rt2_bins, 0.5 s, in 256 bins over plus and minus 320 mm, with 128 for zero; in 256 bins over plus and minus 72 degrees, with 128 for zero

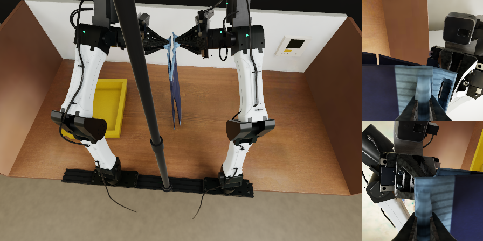R 320 -13 524, 5 98 -18, 21 -19 -96, 11. L 327 35 507, 13 -97 -19, -4 -20 98, 11. Camera -192 -47 912, 51 2 -86, 7 -100 2

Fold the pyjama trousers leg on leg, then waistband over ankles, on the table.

0 129 145 133 134 129 133 255 128 145 134 122 128 132 255
